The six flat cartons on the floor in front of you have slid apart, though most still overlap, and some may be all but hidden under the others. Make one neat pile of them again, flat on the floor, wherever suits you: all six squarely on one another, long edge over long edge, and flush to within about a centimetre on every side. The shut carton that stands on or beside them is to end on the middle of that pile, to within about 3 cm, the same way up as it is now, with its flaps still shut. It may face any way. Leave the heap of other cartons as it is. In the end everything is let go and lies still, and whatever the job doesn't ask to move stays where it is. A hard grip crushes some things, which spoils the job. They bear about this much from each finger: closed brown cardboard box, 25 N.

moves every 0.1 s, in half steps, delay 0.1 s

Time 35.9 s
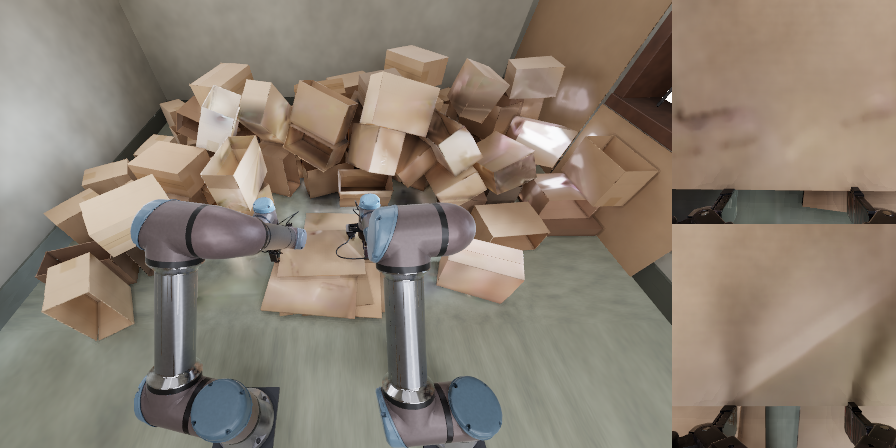C548 R527754437501600500499500600087 L427755435499600500502500400088

R517498538 L534498544
R517498538 L534498546
R517496538500502502500 L534498546500504498500
R517496538 L534498546
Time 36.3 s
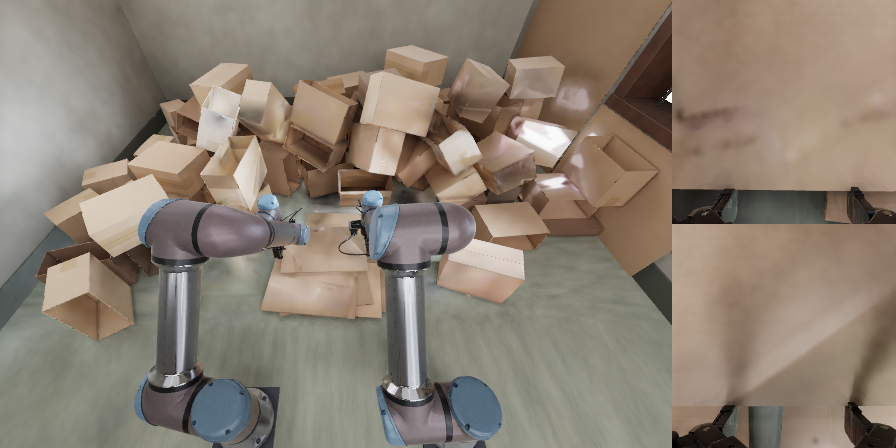C548 R531754442501600500500500600087 L431755441499600500501500400088

R517496538 L534498546
R515498536500502502500 L532498543
R515498538 L534498544
R515498538 L534498544500504498500
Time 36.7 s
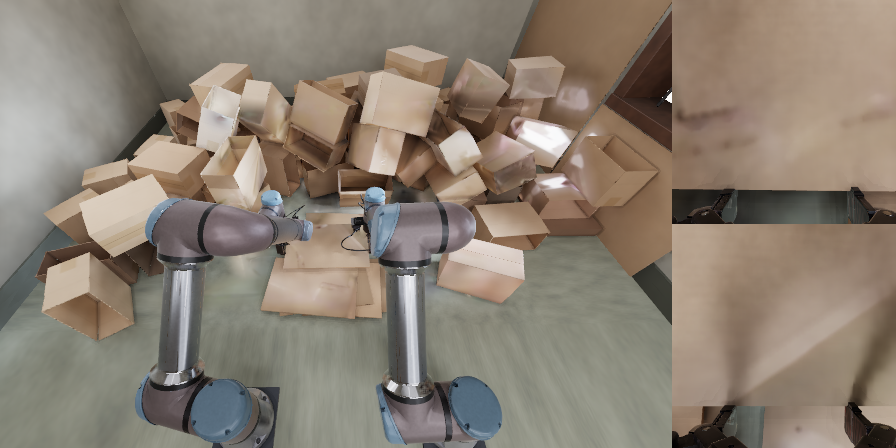C548 R533754446501600499500501600087 L433755445499600500500500400088

R517498538502502502500 L534498546
R517496538 L534498546
R517496538 L534500546
R517496538502502502500 L534500546500504500500
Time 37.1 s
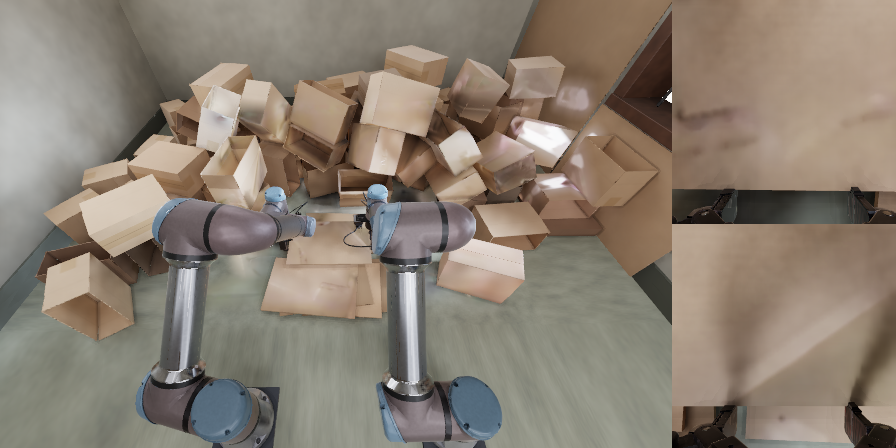C548 R536754450501600500501500600087 L436755451499600500499500400088

R517498538 L534500546
R515498536 L534498544
R515498536500502502500 L534498544
R515496538 L534498544498504498500
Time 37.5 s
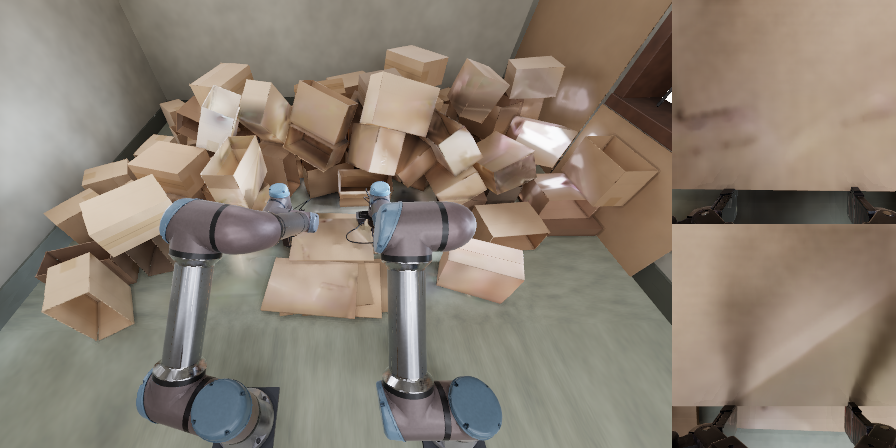C548 R539754455501600500502500600087 L439755456499600500498500400088

R515496538 L534498544
R515496538500502502500 L534498544
R517498538 L534498544
R517498538 L536500544
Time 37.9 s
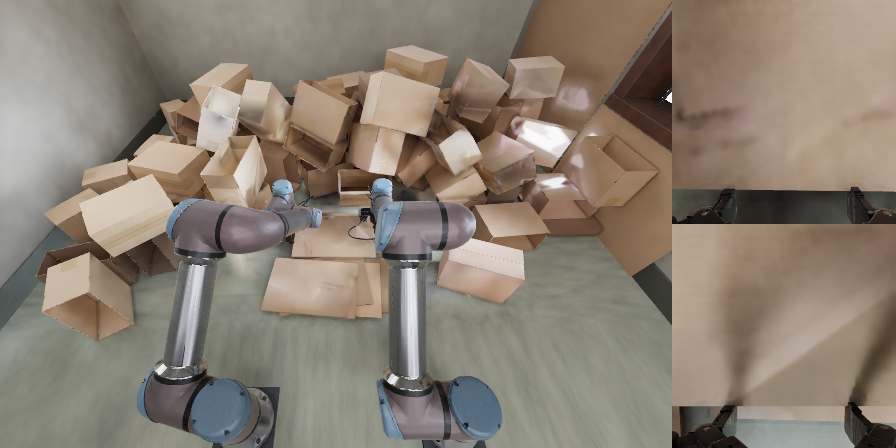C548 R541754458501600499503501600087 L441755461499600500498500400088

R517498538502502502500 L536500544500504498500
R515498536 L534500542
R515498536 L534498542
R515498536500502502500 L534498542
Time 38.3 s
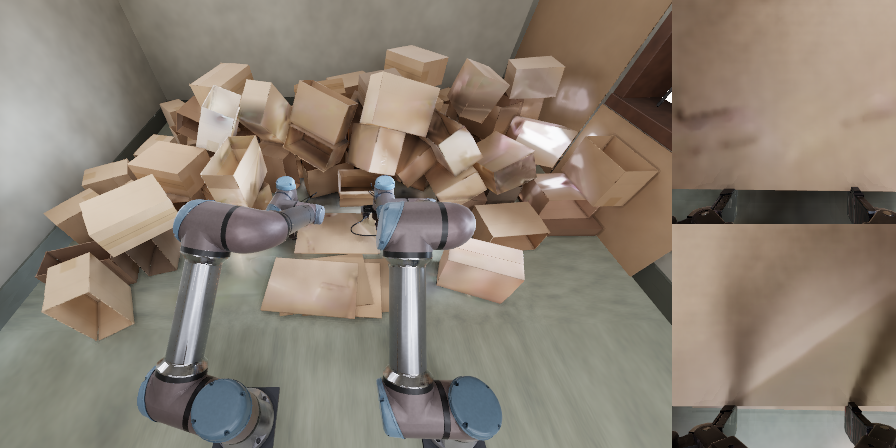C548 R544754463501600500504500600087 L444755466499600500497500400088

R515498538 L534498544
R515498538 L534498544500504498500
R512504533 L531506539
R510512529500502502500 L528514532
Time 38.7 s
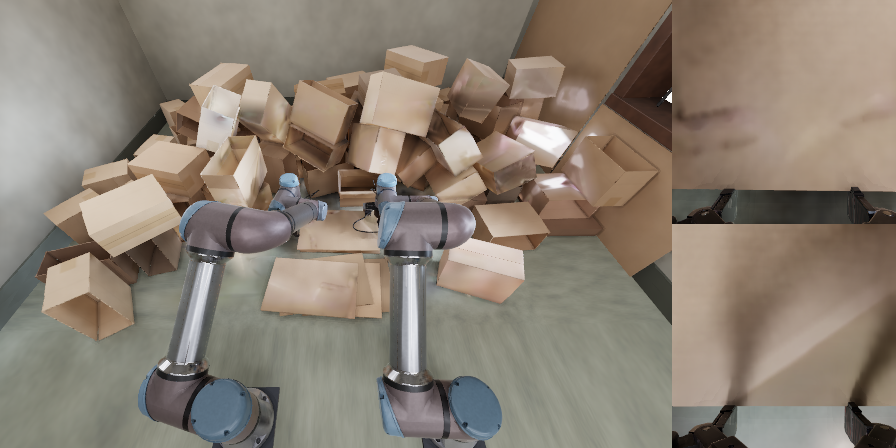C548 R547754467501600499505501600087 L447755471499600500496500400088

R504520519 L524522523
R502526513 L520528514
R496530507 L516532509
R495532505 L513534505
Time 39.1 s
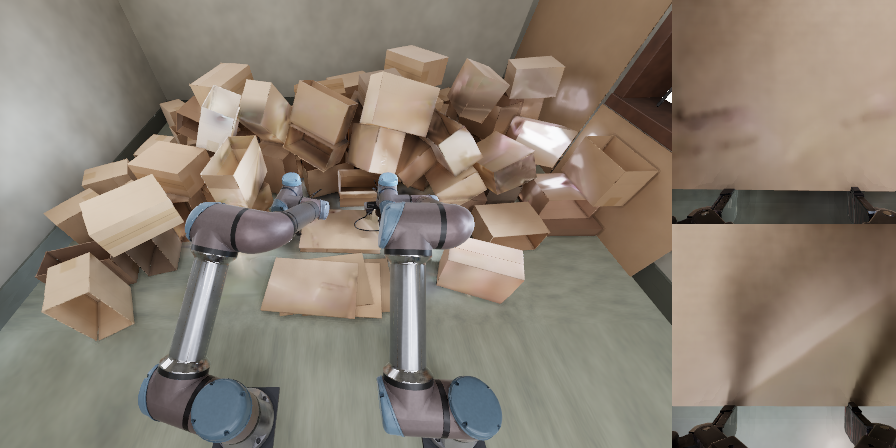C548 R548757469501600499505501600087 L448757474499600500495500400088

R493532505 L512532502
R493530503 L512532502
R493522503 L512524502
R493514503 L512516502
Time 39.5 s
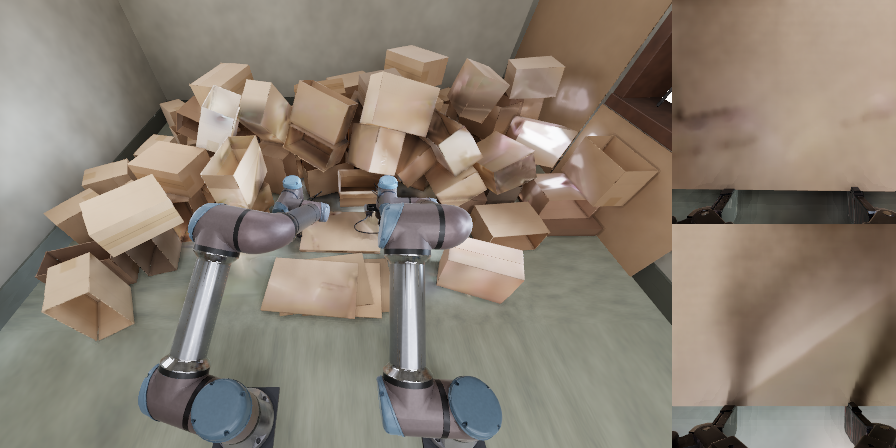C548 R549761470501600499506501600087 L448761474499600500495500400088

R497506504 L506508501
R504502503 L502502502
R508494502 L496494501
R514486503 L491488502
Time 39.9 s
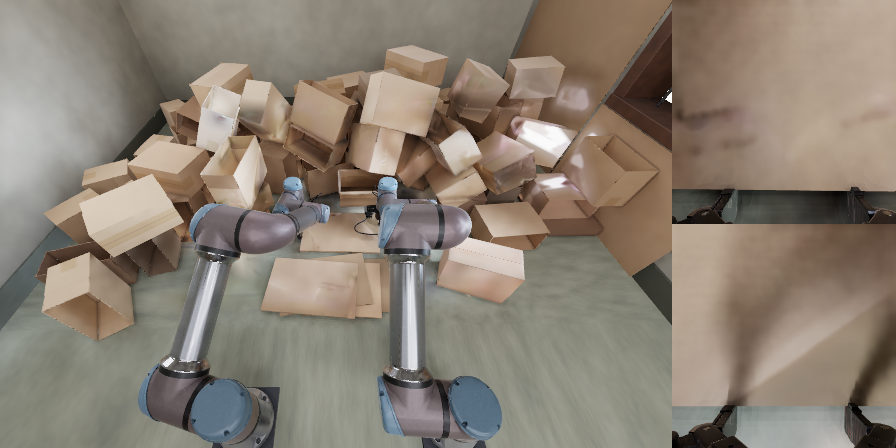C548 R549762470500600499506501600087 L449763475499600500495500400088

R512474500 L489476502
R512462500 L487466502
R510452500 L489454502
R508448502 L491450502
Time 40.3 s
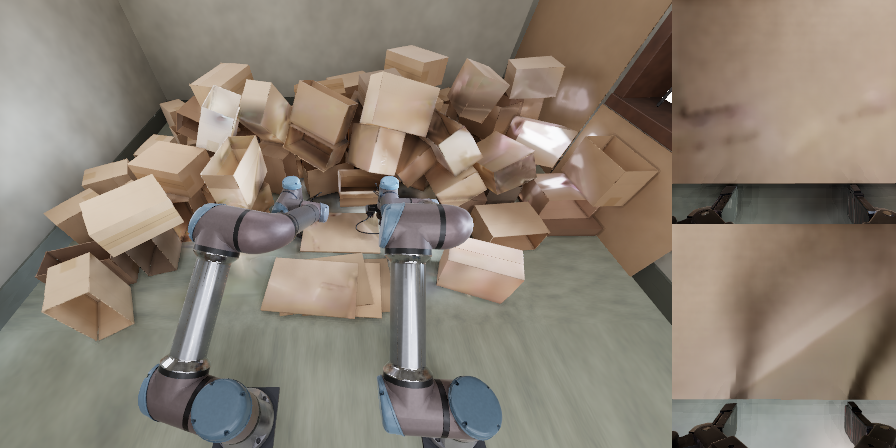C548 R550760470500600499505501600087 L448761475500600500495500400088

R506446501 L494448501
R506452501 L494454501
R506462501 L496464501
R504472501 L496476501
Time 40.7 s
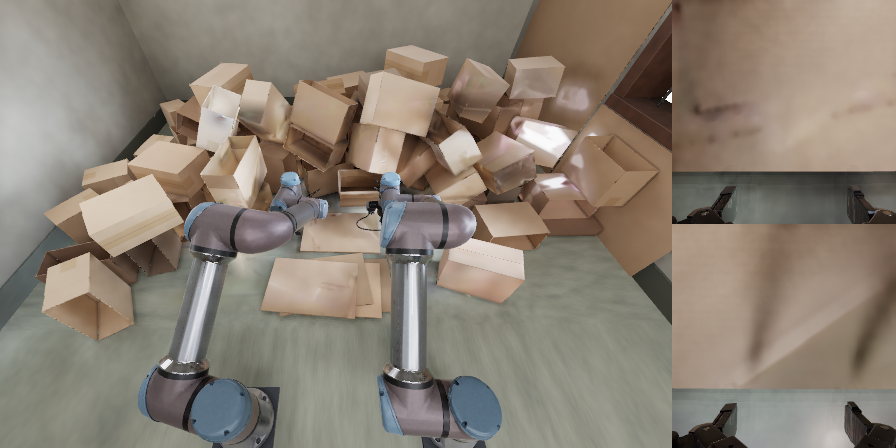C548 R550755470500600499505501600087 L447756475500600500495500400088

R504482503 L498484502
R502486502 L498490502
R502490502 L498492502
R502490502 L498494502
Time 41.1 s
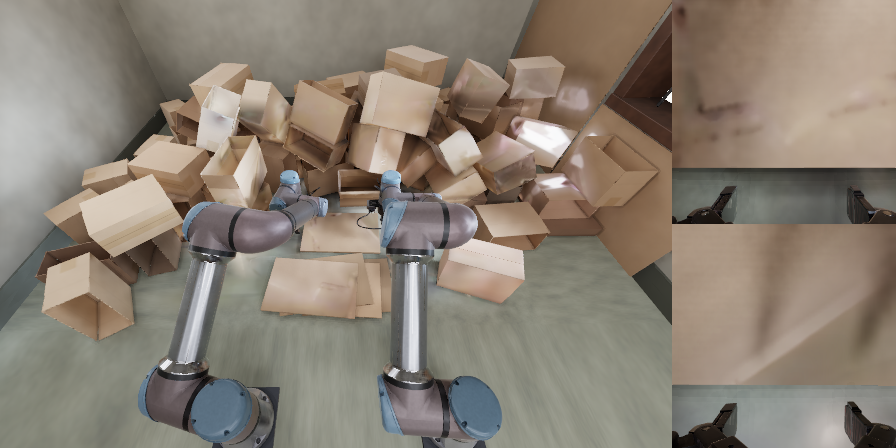C548 R551753470500600499505501600087 L447754475500600500495500400088

R502492502 L498496502
R502494502
R502496502
hold
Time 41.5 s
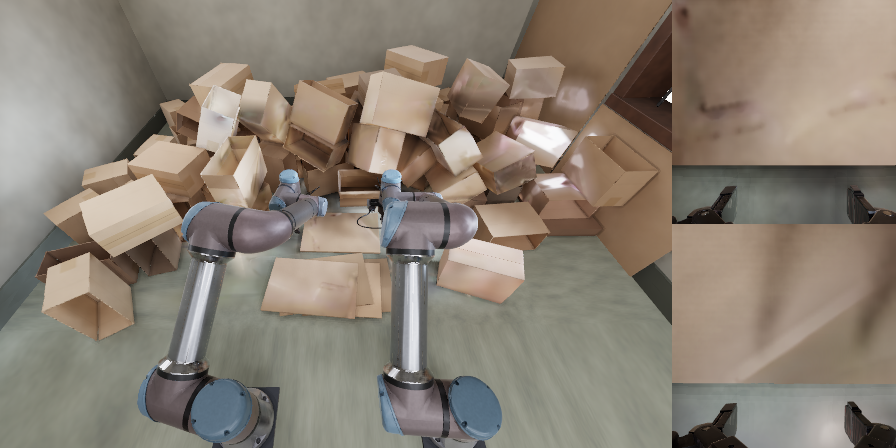C548 R551752470500600499505501600087 L447753475500600500495500400088

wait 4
L499500496
L489498482
L478496459
L461496429500502500500
L446494397
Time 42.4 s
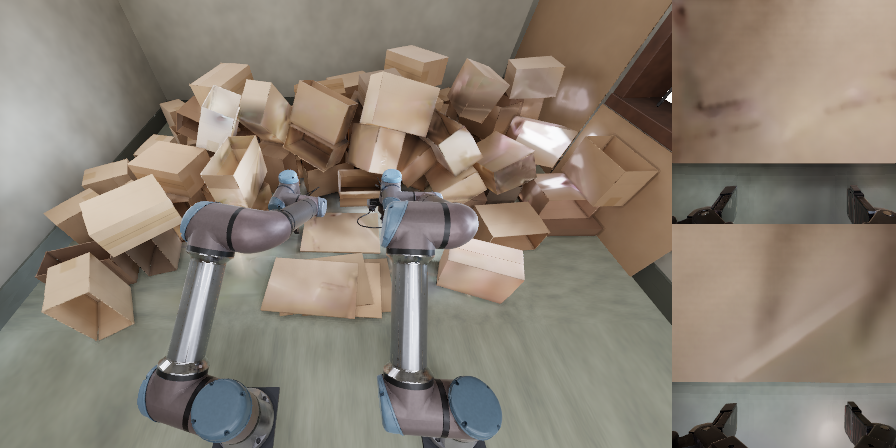C548 R551752470500600499505501600087 L446753473500600500495500400088

L432492366500504500500
L420490335
L413490309498506500500
L407490287
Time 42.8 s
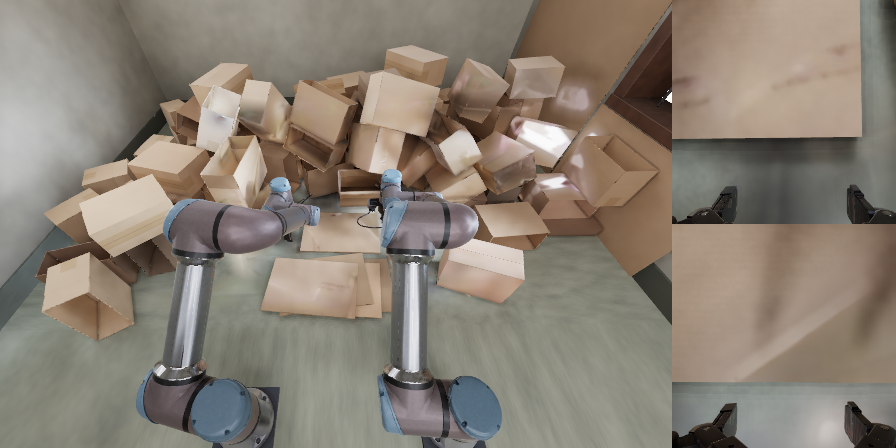C548 R551752470500600499505501600087 L437752456500600500493500400088

L406492271
L410492261500506500500
L416494262
L424494272
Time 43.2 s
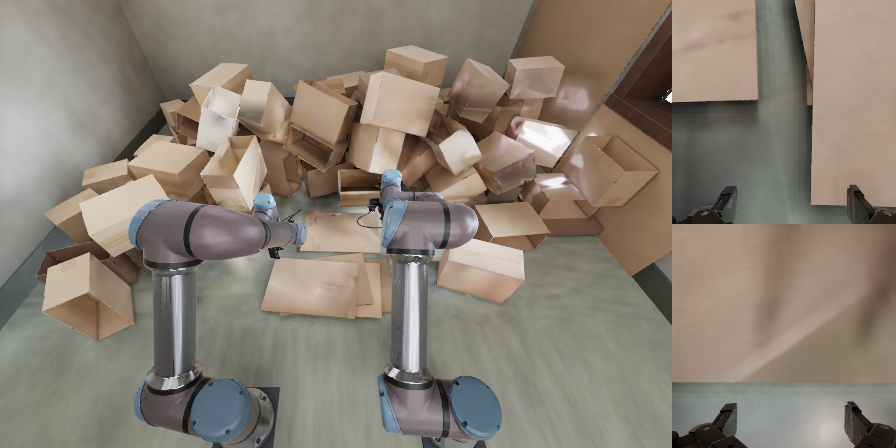C548 R551752470500600499505501600087 L427751433500600500491500400088

L434496293
L446498326500504502500
L460498367
L473500413
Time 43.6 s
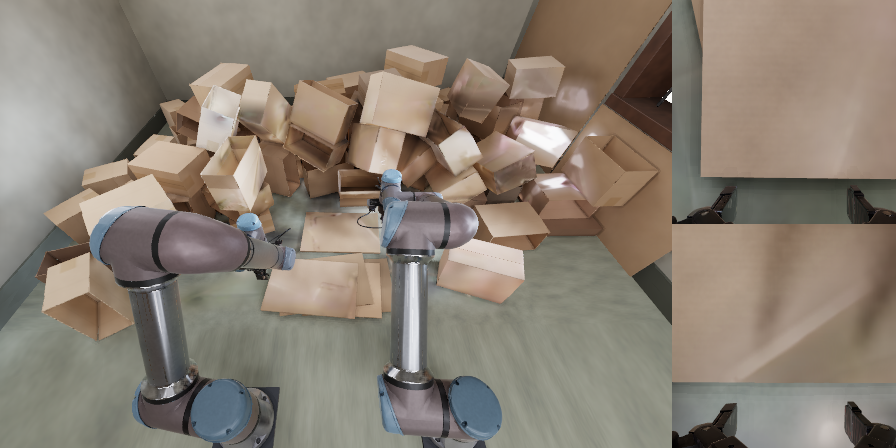C548 R551752470500600499505501600087 L419750408500600500490500401088

L484500448
L491500472
L495502485
L498502491
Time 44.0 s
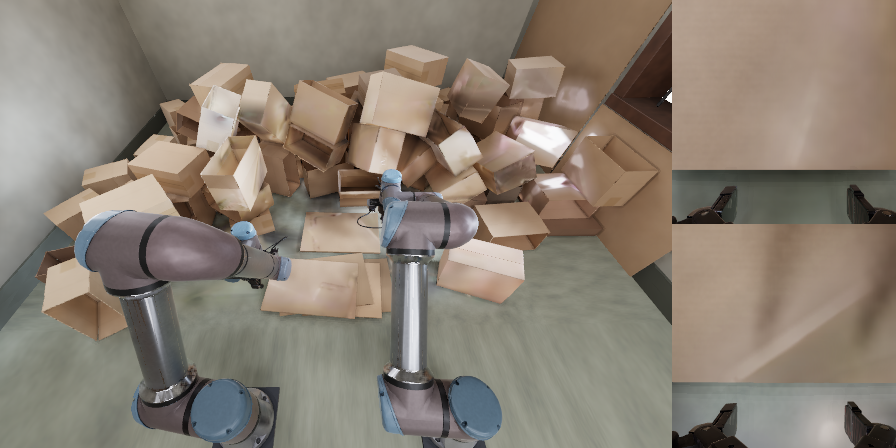C548 R551752470500600499505501600087 L417750400500600500489500401088

L497502495
hold
hold
hold
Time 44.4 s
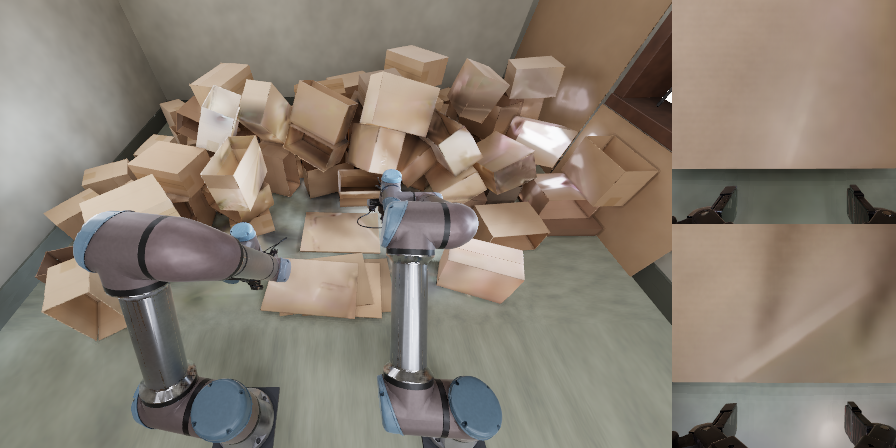C548 R551752470500600499505501600087 L417750399500600500489500401088

R495500493
R480498476
R461498449
R438492416502502500500
R416488381
R399488345502504500500
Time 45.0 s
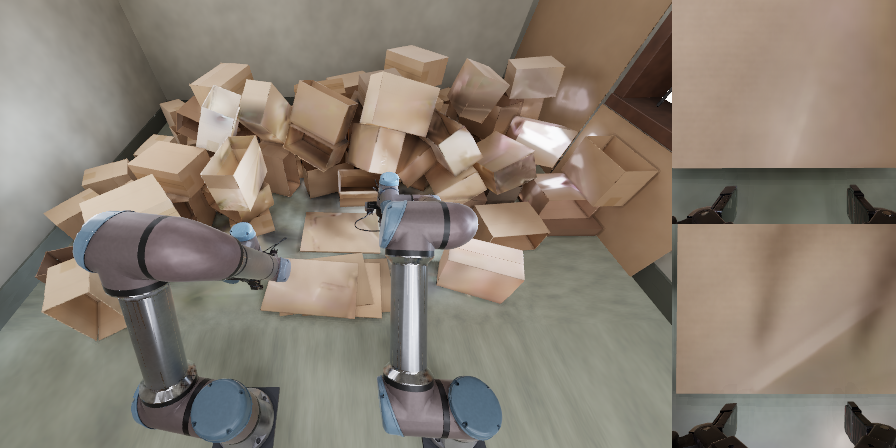C548 R547753464500600499506501600087 L417750399500600500489500401088

R390488310
R387488283500506500500
R390488261
R418490312
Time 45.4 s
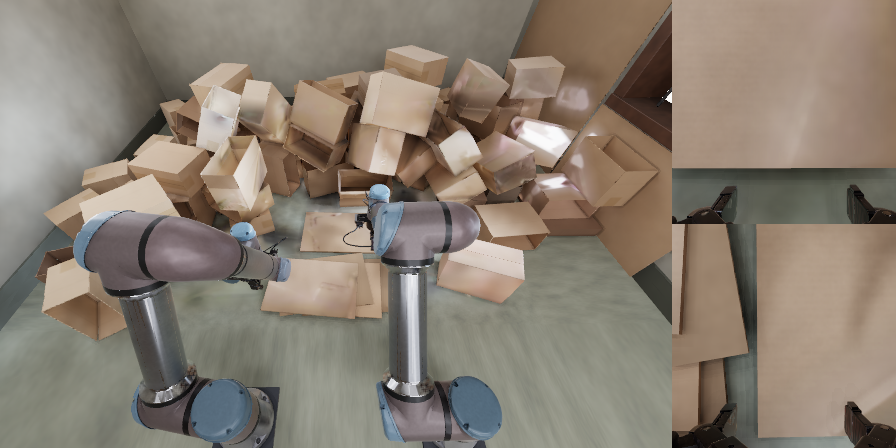C548 R534752443500600499507501600087 L417750400500600500489500401088

R428490304
R437492301502504500500
R442492292
R449492298
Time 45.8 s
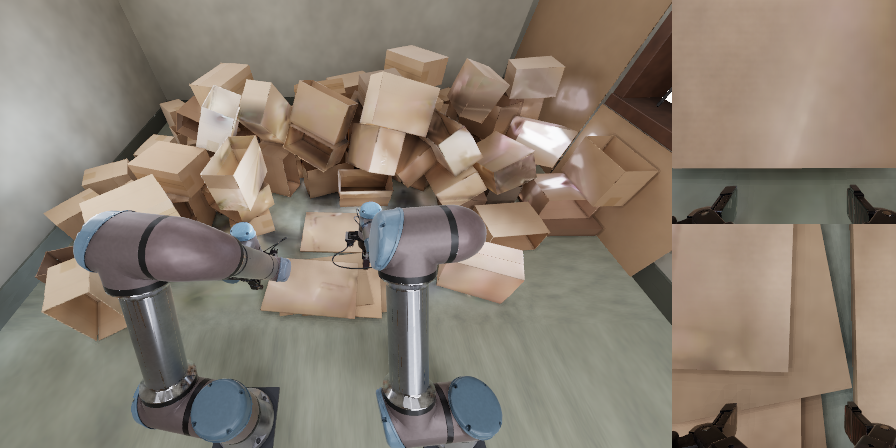C548 R525751419500600499509501600087 L417750400500600500489500401088

R461494321500504500500
R473494364
R484496411
R490496447
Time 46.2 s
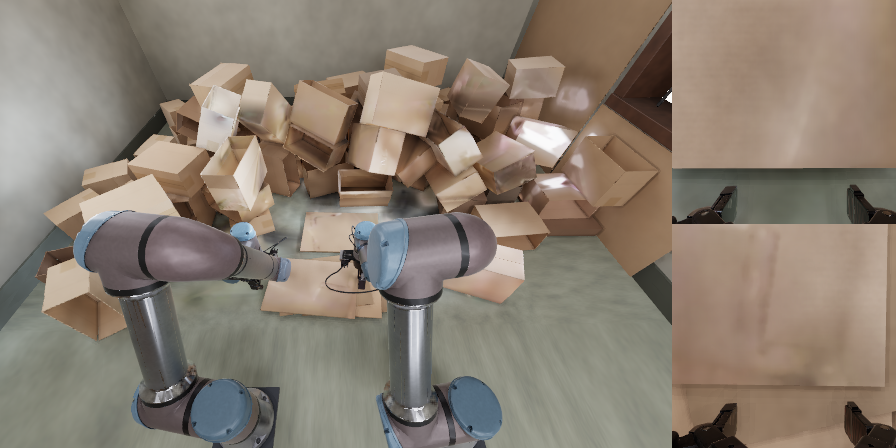C548 R519751397500600499510501599087 L417750400500600500489500401088

R495496474
R497496487
R499496496
hold
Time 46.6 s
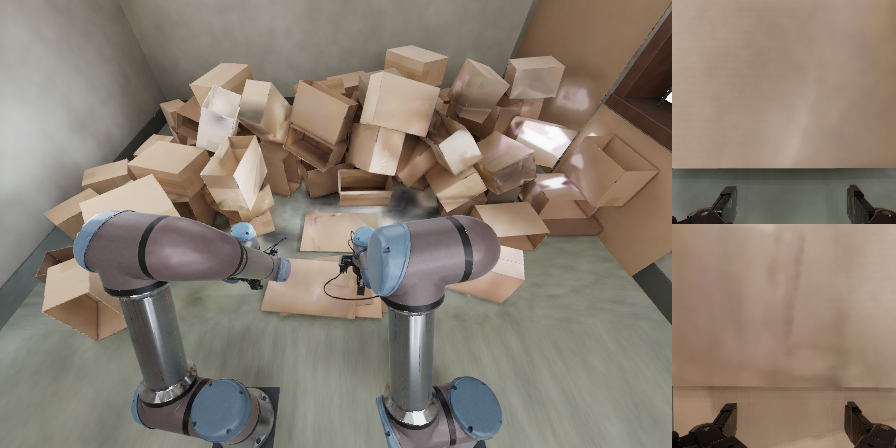C548 R519750392500600499511501599087 L417750399500600500489500401088

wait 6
R500508498 L502508502
R500516498 L501516504
R501524494 L501526506
R500534490 L498536508
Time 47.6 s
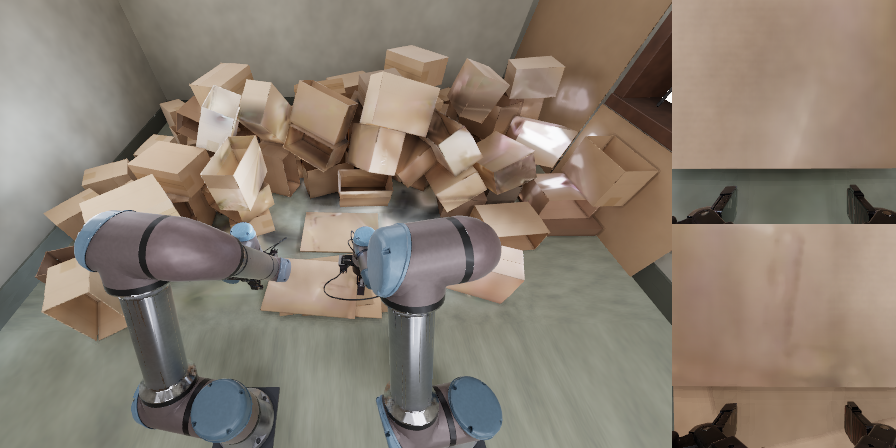C548 R518750392500600500511500599087 L417751400500600500489500401088

R500538490 L500538510
R500538490 L500540512
R500532492 L498534510
R499532494 L500532508
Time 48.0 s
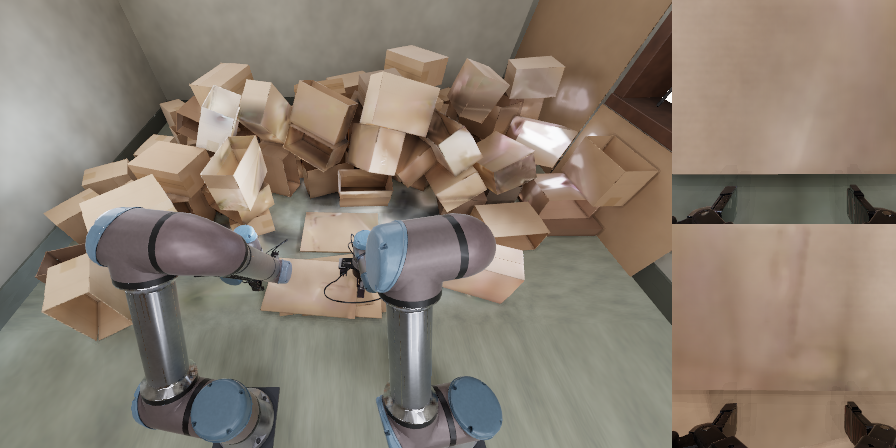C548 R519754392500600500511500599087 L417755400500600500489500401088

R499530496 L501528504
R499526496 L501524504
R499524496 L502520502
R499520496 L502518502
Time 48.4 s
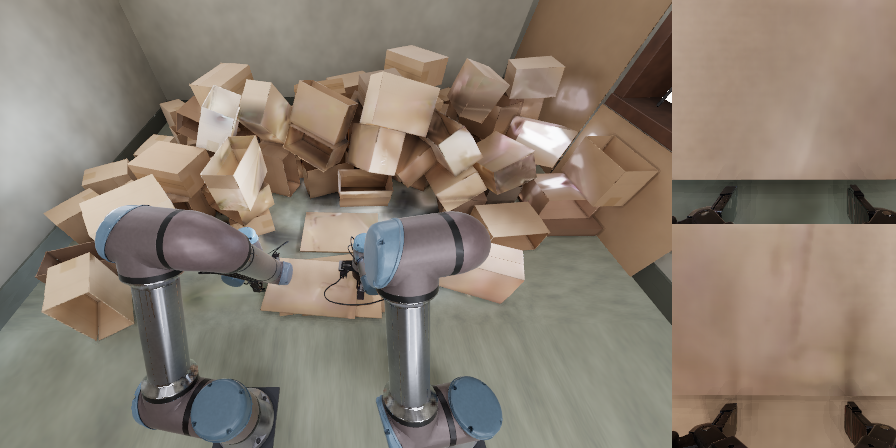C548 R518757391500600500511500599087 L417758401500600500489500401088

R499516496 L502514502
R498512498 L502510502
R498508498 L502506502
R498506498
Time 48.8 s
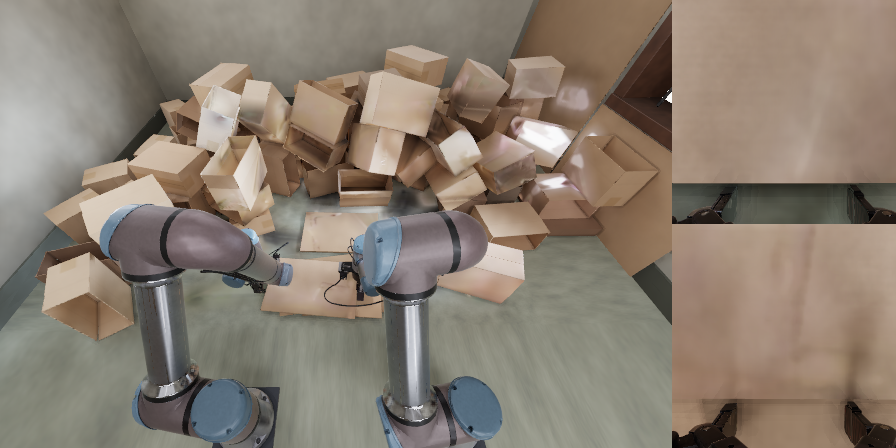C548 R518759391500600500511500599087 L417760401500600500489500401088

R496504497 L504502501
R494502499 L508500502
R492502500 L510500500
R490502500 L510500500
R489500502 L511500498
